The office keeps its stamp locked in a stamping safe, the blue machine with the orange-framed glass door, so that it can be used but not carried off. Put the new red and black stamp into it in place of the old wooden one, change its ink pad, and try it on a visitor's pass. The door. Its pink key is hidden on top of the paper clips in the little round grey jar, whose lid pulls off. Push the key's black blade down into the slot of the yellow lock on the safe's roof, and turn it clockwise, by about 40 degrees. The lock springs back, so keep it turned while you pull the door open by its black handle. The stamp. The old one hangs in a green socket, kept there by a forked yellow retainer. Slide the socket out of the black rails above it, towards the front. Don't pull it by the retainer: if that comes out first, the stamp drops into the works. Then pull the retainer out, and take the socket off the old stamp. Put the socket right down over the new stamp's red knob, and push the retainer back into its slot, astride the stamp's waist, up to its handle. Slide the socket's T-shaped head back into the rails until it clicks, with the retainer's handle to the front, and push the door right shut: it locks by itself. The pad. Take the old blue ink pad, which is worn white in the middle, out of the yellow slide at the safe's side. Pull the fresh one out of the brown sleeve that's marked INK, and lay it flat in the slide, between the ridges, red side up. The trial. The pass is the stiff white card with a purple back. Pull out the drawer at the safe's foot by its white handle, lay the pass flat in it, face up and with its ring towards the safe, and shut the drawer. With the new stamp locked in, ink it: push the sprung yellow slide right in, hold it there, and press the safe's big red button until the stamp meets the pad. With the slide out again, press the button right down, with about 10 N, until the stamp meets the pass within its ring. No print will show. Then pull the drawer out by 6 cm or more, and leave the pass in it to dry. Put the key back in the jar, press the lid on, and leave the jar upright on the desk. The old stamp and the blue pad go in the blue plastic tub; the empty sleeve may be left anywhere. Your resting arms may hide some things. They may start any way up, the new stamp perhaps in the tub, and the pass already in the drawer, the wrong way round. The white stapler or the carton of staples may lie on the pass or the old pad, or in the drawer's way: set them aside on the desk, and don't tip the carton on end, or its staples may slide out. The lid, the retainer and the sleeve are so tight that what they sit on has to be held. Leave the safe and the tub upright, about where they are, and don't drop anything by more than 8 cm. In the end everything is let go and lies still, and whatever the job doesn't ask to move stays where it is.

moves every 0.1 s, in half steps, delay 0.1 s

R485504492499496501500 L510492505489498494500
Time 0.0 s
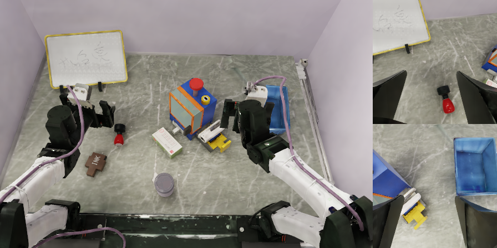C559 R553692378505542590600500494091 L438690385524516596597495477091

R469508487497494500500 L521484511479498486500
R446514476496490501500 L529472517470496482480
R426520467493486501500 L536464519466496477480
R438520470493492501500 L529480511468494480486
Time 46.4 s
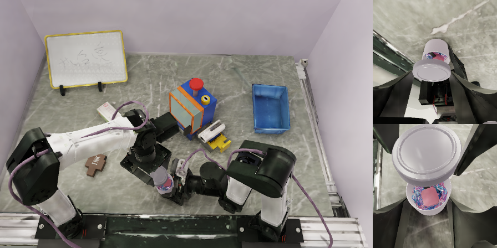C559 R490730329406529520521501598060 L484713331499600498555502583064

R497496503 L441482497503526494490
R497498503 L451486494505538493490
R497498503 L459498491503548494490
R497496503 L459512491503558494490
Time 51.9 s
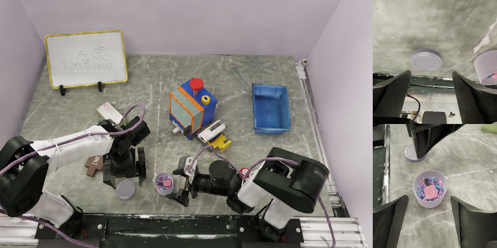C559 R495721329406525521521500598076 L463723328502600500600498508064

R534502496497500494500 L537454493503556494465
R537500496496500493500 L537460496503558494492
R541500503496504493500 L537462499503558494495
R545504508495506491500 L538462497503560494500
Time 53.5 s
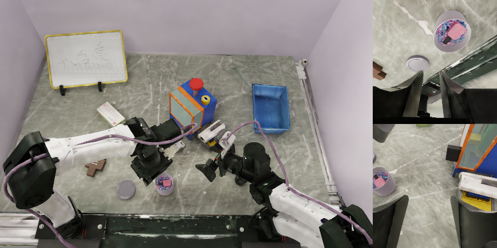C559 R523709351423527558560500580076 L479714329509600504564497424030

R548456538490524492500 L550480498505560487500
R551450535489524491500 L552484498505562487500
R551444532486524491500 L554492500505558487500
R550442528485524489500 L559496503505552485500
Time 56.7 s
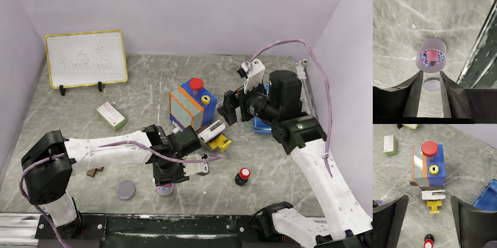C559 R537663371444542572579501561076 L492716329519598502512499401030

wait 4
L503512500
L508522500
L511530501
L515538502
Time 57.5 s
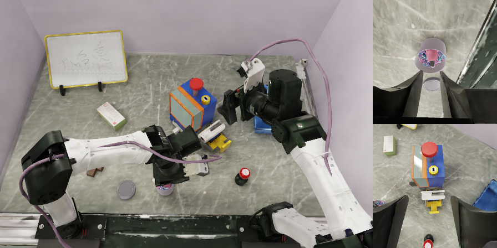C559 R537663371445542572579500561076 L493716329519598502512500401030

L514546503
L508552503
L504548502
L504544502
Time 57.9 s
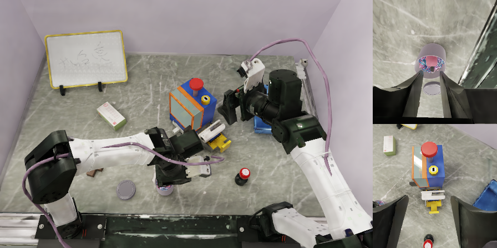C559 R537663371445542572579500561076 L494719329520598502511500401030

L504542502
L504542502
L501546501498496504500
L503546500
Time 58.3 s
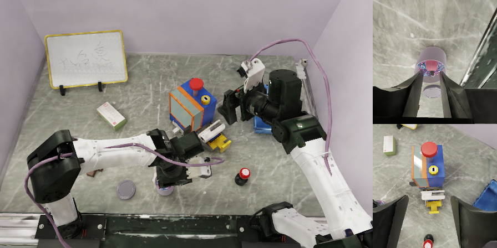C559 R537663371445542572579500561076 L495721329520598502511500401030

L501544499
L500538500
L500534500
L499530499
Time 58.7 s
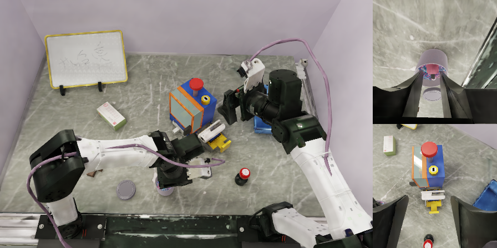C559 R537663371445542572579500561076 L495723329520598503512500401029

L499530499
L499530499
L499530499
L497528497
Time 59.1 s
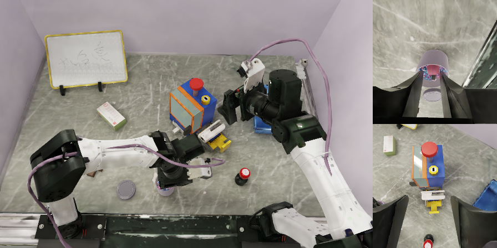C559 R537663371445542572579500561076 L495725329519598503512500401029

L499516499
L501508499
L501508499
L503506500500500500496
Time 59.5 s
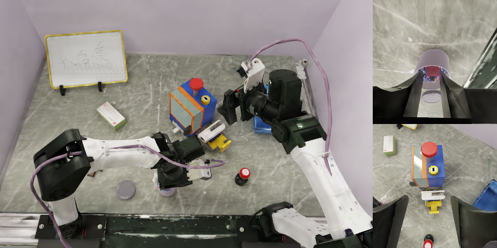C559 R537663371445542572579500561076 L495726329518598502513500401029

L507504502
L513502502
L515500502
L515498502
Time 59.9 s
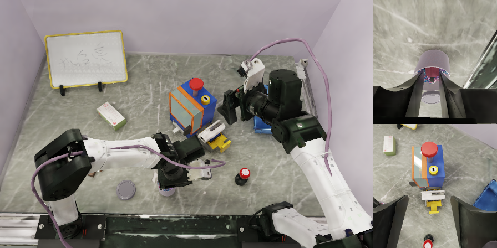C559 R537663371445542572579500561076 L495726329518598502513500401025

L515498502
L513498502
L513498502
L513498502
L513498502
L513498502
L513498502
L510490502
L507484502
L506476500
L503470500
L503464500
L506456500
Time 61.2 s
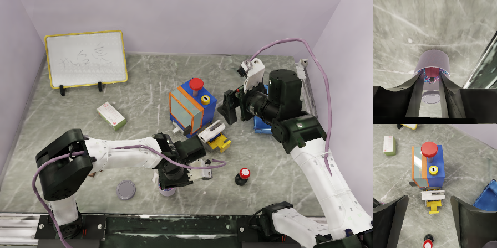C559 R537663371445542572579500561076 L496726329517598503513500401025

L506450500
L506446500
L503452500
L499460499
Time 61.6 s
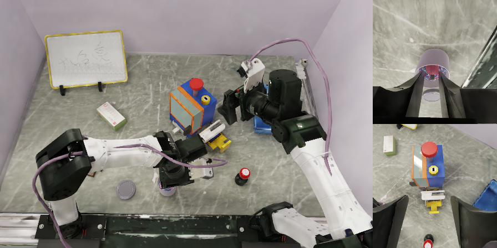C559 R537663371445542572579500561076 L496724329517598503513500401025

L499462499
L501464499
L503464500
L503464500
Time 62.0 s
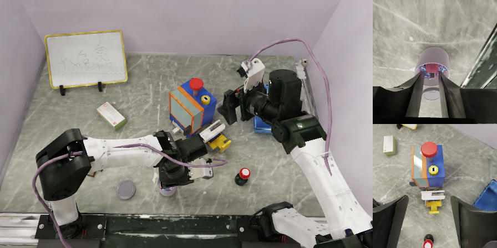C559 R537663371445542572579500561076 L496724329516599502513500401025

L504466502
L503472500
L501480499
L501490499
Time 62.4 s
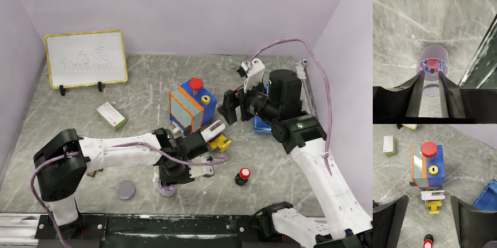C559 R537663371445542572579500561076 L496720329517598503513500401025

hold
hold
hold
L501504501
L501504501
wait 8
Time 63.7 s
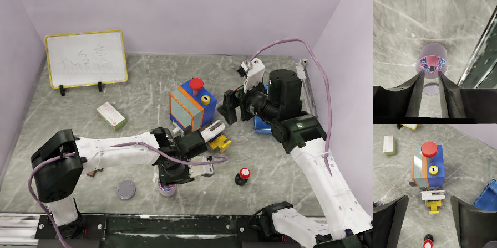C559 R537663371445542572579500561076 L496719329518598502513500401025

hold
hold
hold
hold
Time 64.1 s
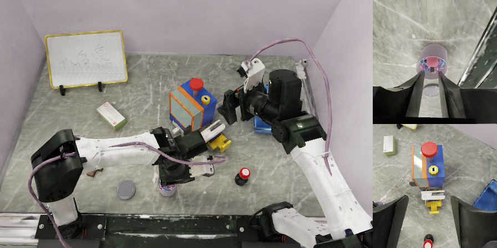C559 R537663371445542572579500561076 L497719329519598503513500401025

L499508499
L500514500499502501500
L501518499
L500524497
L497530497
L493534495498504504500
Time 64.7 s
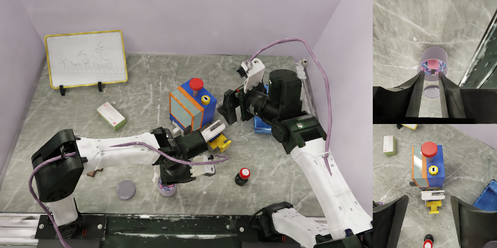C559 R537663371445542572579500561076 L498719330520598503513500401025

L493534495497504506500
L493532495498504504500
L494526497
L493522495
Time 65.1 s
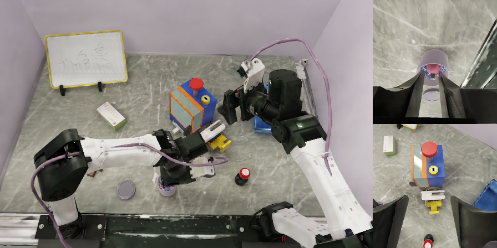C559 R537663371445542572579500561076 L498723330520598503513500401025

L493516495
L493514495
L490516495497502506500
L492516494497502506500
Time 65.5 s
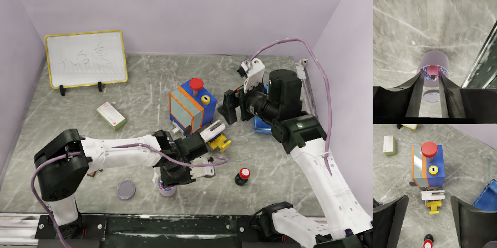C559 R537663371445542572579500561076 L498723330520598503512500401025

L493514495
L494510497
L497504497
hold
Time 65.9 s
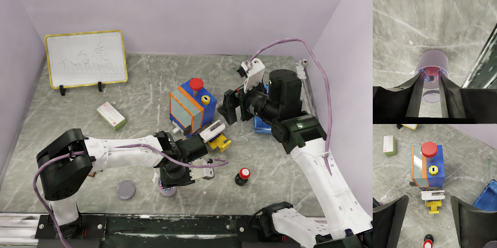C559 R537663371445542572579500561076 L497725329518598502512500401025

hold
hold
hold
L500498500500500500485
L500498500500500500485
